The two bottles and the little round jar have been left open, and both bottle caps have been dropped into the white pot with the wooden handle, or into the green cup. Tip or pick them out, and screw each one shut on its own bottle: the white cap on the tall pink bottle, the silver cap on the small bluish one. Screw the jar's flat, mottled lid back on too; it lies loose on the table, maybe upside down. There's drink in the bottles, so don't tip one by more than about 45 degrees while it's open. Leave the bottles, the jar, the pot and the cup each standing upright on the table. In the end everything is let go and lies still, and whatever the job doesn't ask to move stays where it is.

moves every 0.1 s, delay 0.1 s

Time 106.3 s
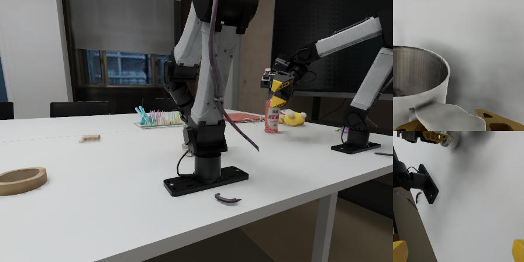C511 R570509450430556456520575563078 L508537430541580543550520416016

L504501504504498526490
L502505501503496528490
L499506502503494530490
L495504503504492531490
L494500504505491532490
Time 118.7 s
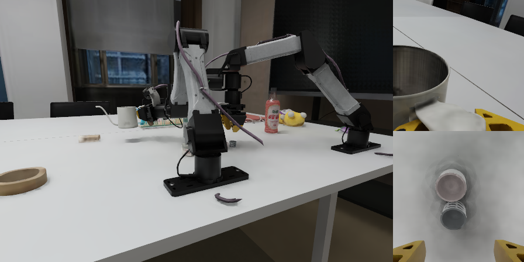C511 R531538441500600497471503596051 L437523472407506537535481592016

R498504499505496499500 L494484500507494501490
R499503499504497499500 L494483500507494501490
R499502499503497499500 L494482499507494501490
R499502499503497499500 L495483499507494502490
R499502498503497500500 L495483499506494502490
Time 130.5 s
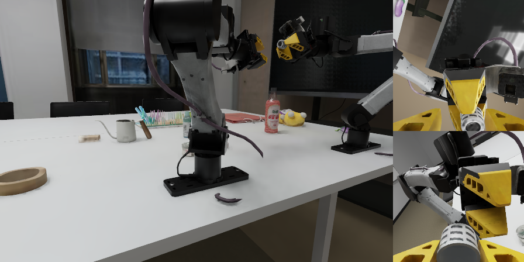C511 R567466426411501455460546579026 L555472431584503554481408535032

L504478486500503495500
L504478486500503496500
L504479487500503496500
L503479490502502496500
L502480492502501497500
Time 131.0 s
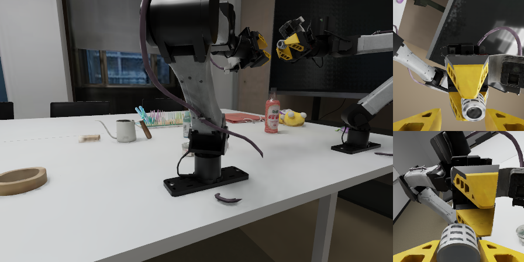C511 R567466426411501455460546579026 L556471427587503549481410540032

L501481494502500497500
L501480494503500497500
L501481495503499497500
L501481495503499498500
L500481495503499498500
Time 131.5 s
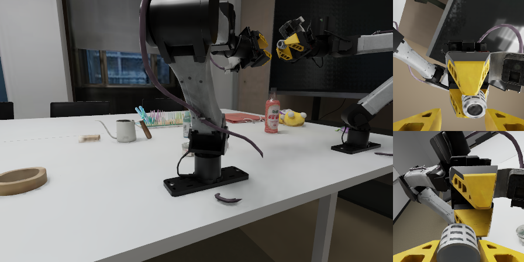C511 R567466426411501455460546579026 L556471427588503548481411541032

L500480496503499498500
L500480496504499497500
L500481496504499497500
L500482496503499498500
L500483496503499498500
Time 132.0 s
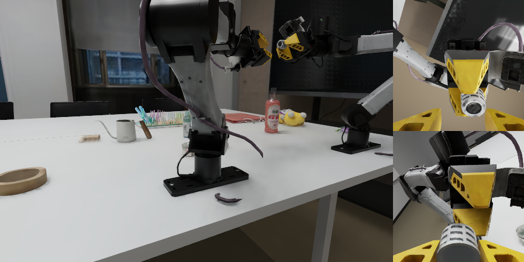C511 R567466426411501455460546579026 L557470426588503548481411540032

L500482496503499498500
L500482496503498498500
L500482496503498498500
L500482496503498497500
L500482497503498497500
L500482497503498498500
L500483497503498498500
L500482497503498498500
L507472493504499496532
L515462489505500495532
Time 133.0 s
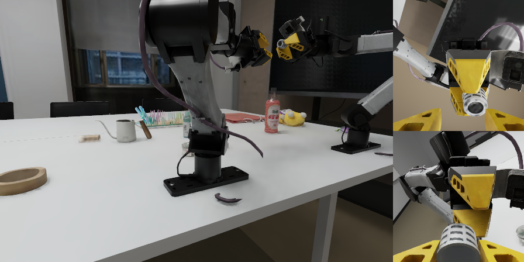C511 R567466426411501455460546579026 L558470425589503546481411541048

L511465491504499495515
L503473498503496496500
L498483502501495497500
L498484500501496497500
L498483499502496497500
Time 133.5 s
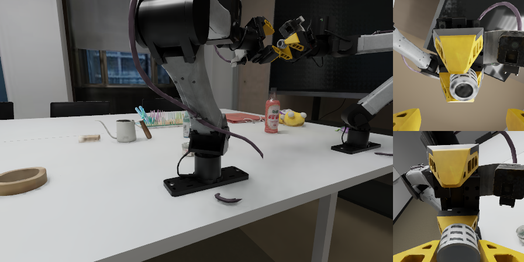C511 R567466426411501455460546579026 L561465423590499544480410538063

L499483499502496497500
L499484499502497497500
L499484499502497497500
L498484499502497497500
L498484499502497497500
L498484499502497497500
L498484499502497497500
L498484499502497497500
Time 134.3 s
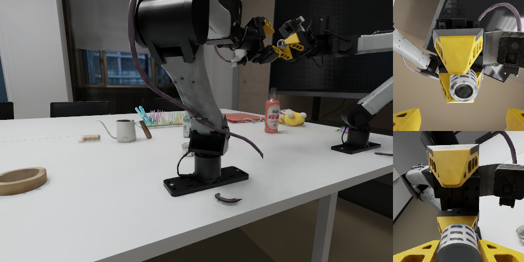C511 R567466426411501455460546579026 L561465423589499545480410539063

L499485500502497498500
L499488499501498498500
L499494499
L499498499
L500498499
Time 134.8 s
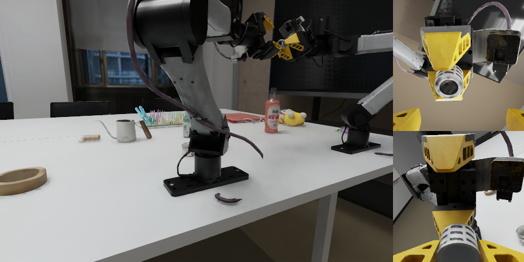C511 R567466426411501455460546579026 L561462423588497547477410537063

L500498499
L500498499
L500498499
L500498499
L500498499
L500498499
L500498499
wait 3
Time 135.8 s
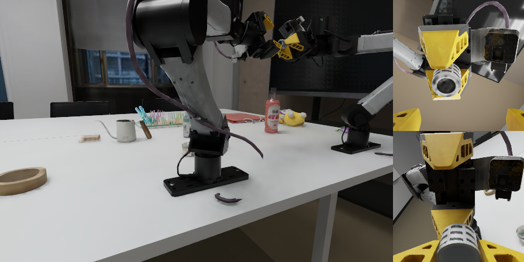C511 R567466426411501455460546579026 L561461423588497547477410537063

hold
L504506503500500502500
L508511506
L510514508499500503500
L507514508499500503500
L508513509500500503500
L508509508
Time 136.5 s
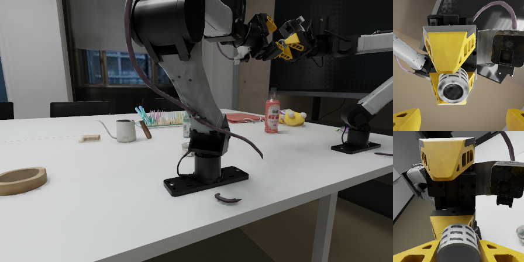C511 R567466426411501455460546579026 L563463424589498546478411539063

L509507507
L508506508
L508504507
L508502507
L505501506
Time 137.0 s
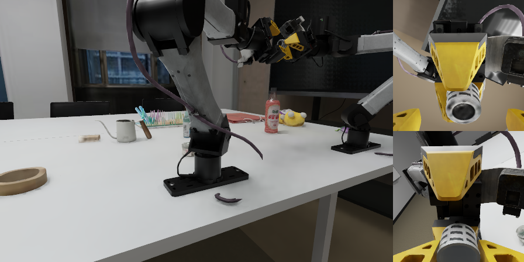C511 R567466426411501455460546579026 L567465426589501546480411541063

L502499505
L501498503503499501500
L501499503
L501501502
L501501502
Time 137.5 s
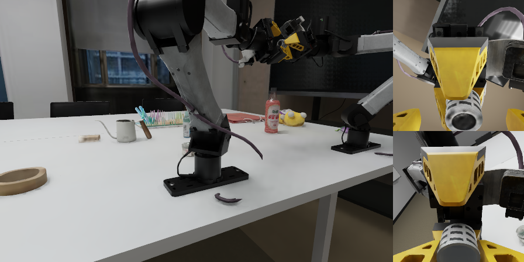C511 R567466426411501455460546579026 L567465427589500546479411540063

L501501502
L501501502
L501501502
L501501502
L501501502
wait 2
